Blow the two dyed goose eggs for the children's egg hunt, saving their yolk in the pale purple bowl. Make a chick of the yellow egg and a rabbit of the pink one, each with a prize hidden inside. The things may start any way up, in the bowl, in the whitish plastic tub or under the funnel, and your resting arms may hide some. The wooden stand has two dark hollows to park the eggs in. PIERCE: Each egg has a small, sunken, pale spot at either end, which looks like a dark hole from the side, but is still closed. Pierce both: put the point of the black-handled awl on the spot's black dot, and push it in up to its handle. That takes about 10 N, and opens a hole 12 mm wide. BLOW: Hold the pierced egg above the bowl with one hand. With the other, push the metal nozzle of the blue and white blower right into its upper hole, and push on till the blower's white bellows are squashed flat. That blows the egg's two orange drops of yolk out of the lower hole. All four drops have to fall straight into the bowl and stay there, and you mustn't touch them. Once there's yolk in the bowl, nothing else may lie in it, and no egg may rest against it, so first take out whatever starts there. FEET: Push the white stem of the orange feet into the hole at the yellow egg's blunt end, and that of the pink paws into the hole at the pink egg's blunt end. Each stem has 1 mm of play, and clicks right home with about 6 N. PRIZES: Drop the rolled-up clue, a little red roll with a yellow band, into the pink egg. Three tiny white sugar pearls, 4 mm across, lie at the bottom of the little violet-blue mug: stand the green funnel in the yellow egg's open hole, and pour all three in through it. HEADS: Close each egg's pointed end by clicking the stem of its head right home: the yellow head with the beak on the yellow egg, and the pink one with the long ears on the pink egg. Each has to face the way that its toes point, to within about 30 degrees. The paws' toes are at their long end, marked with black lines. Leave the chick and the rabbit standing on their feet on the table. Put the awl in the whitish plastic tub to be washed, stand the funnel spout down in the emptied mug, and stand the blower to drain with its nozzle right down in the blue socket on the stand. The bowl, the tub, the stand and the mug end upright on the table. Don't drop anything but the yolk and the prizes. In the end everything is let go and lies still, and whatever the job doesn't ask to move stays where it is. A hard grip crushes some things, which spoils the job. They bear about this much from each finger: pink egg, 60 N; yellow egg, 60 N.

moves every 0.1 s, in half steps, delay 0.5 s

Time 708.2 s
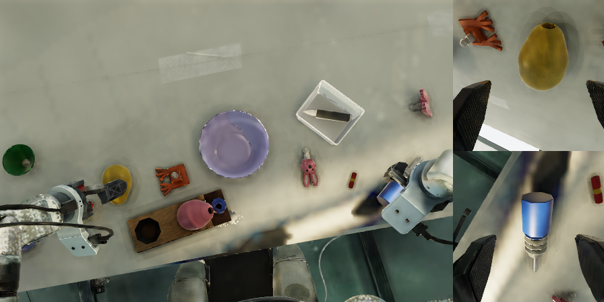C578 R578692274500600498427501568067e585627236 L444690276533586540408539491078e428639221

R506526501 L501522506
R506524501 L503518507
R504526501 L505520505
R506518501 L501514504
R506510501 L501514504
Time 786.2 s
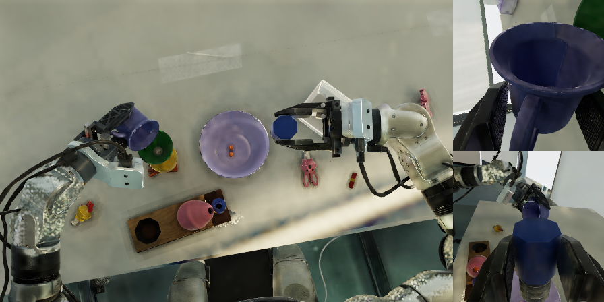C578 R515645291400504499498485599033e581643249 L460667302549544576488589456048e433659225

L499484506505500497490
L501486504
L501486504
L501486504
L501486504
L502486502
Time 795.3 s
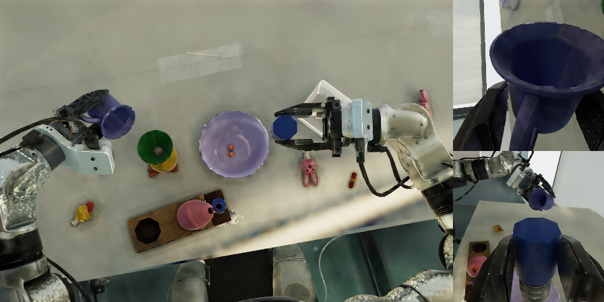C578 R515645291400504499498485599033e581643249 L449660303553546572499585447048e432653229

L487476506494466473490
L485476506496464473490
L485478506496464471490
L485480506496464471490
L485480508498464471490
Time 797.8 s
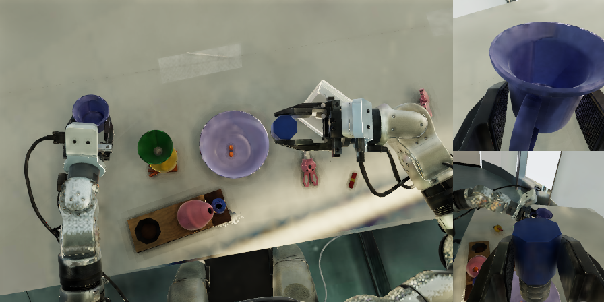C578 R515645291400504499498485599033e581643249 L438686309493534594599517501048e445676221

L498502510509494495490
L498504510507492495490
L500504510507494495490
L500498510507496497490
L501492508
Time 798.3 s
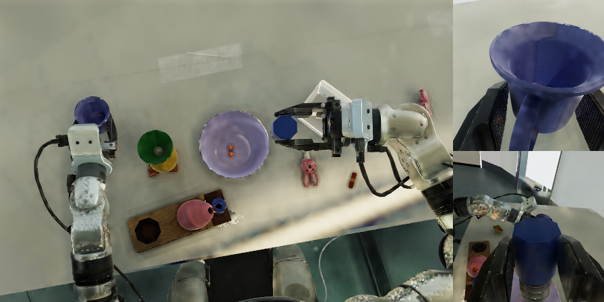C578 R515645291400504499498485599033e581643249 L437691310489532594599510508048e449679222

L503486509
L505486507
L505486507
L505488507
L505488507
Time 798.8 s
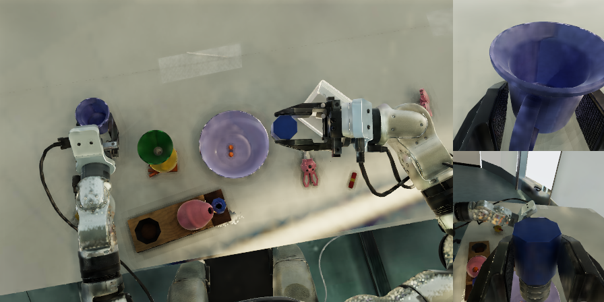C578 R515645291400504499498485599033e581643249 L436694311485532594599506513048e451680223

L505488507
L505486507
L505486507
L503490505
L503490505
L503490505
L503490505
L503490505
L504492503
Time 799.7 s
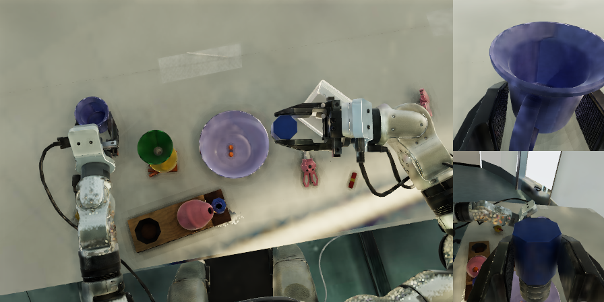C578 R515645291400504499498485599033e581643249 L436693312485531594599506514048e451680223

L504494503
L504494503
L504494503
L504494503
L504494503
L504496503
L504494503
L504496503
L504496503
L504496503
L503514507505494495490
L502532512508488487490
L498540510506488489490
L491536505503492494490
L494530501
L500528502
L502518502
L502506502
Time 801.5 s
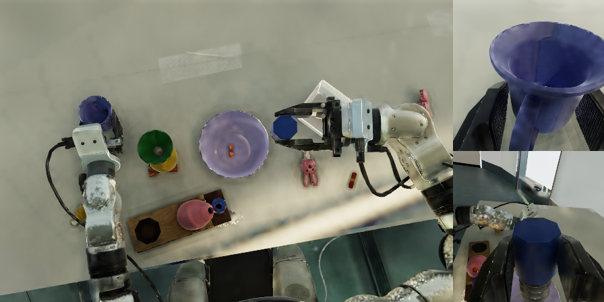C578 R515645291400504499498485599033e581643249 L437697313482528594598500518048e454681224

L502506500498500498522
L502506498498500498522
L502506498498500498518
L504504501
L504504499
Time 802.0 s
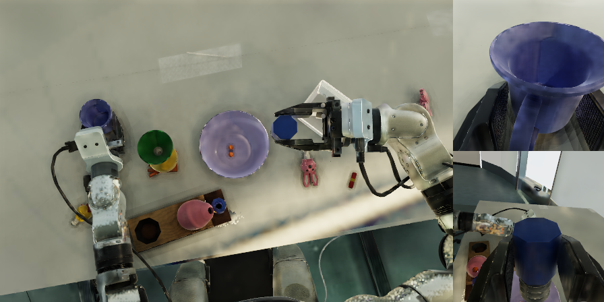C578 R515645291400504499498485599033e581643249 L436701313480527594598500521048e456681226

L504504499
L504504501
L504504501
L502504498
L508494477
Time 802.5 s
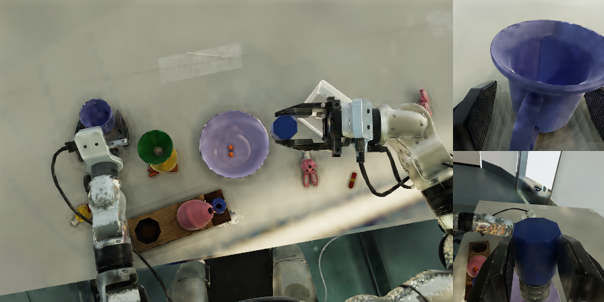C578 R515645291400504499498485599033e581643249 L436702313480527594598499521068e456682224

L513484455
L517472444
L517464444
L516458446502504498500
L515456444502506498500
L512440447500516500513
L510426449498524500513
L510408451496534497507
L510400449495540495500
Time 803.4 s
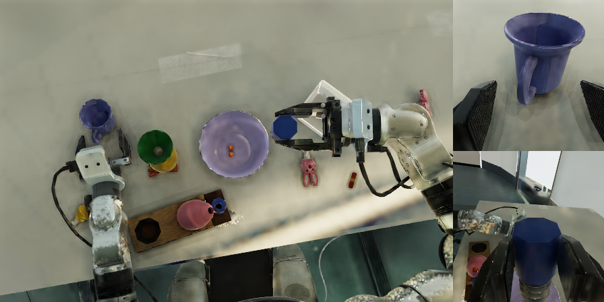C578 R515645291400504499498485599033e581643249 L438698301480528594598500520068e455683213

L508396449495544495500
L508396449495544495500
L510412451497544495500
L511424453499544496500
L514452460501544494500
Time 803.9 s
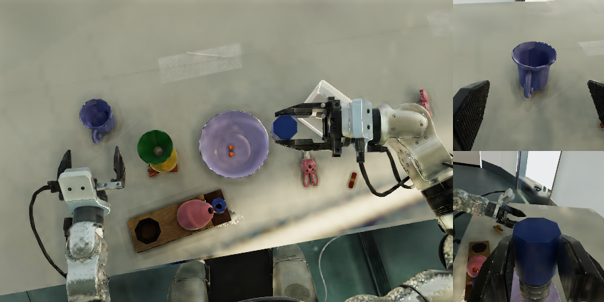C578 R515645291400504499498485599033e581643249 L439681291497529596600502502080e447678204

L517468466501542494500
L524486473505540495500
L526496476507538497500
L538512488504532499500
L545522499502524498500
